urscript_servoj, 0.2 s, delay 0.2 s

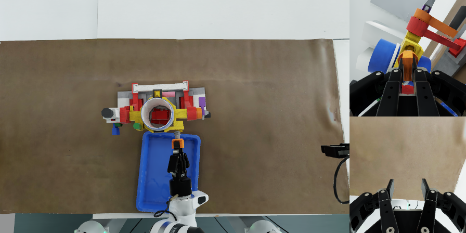R joints -1 -24 -6 -121 -2 98 -8, 429 -455 306, 0 0 -100, 9 -100 0, 54. L joints -63 7 -8 -136 107 101 -79, 438 -6 195, 100 6 0, 2 -42 -91, 14. Camera 459 2 858, 12 0 -99, -1 -100 0
servoj([-0.0097, -0.4146, -0.0967, -2.1178, -0.0409, 1.7066, -0.1466]) # right
rq_move(99) # right
servoj([-1.1021, 0.1138, -0.1433, -2.3694, 1.8655, 1.7574, -1.3873]) # left
rq_move(213) # left

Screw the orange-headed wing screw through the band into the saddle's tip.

rq_move(98) # right
servoj([-1.1032, 0.1282, -0.1320, -2.3525, 1.8823, 1.7633, -1.3925]) # left
rq_move(255) # left
